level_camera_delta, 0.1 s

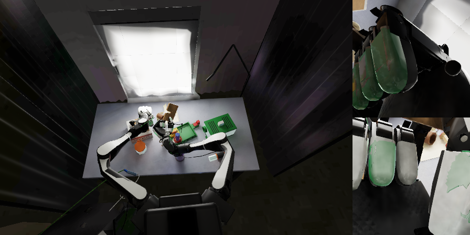R -77 1076 636, 52 29 80, 85 -30 -44, 7, tips 47 88 66, 47 55 69, 23 73 8, 36 71 -7, 49 71 -22. L -220 1170 667, 41 91 7, -24 3 97, 47, tips 26 -109 77, 27 -35 81, 18 -73 13, 35 -70 1, 50 -70 -13. Camera 1280, -2 86 51, 100 2 0

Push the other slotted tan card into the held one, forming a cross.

R507511496497511505493t500500500i500500500l500500500 L497499501500499500497t500499500i500500500m500500500
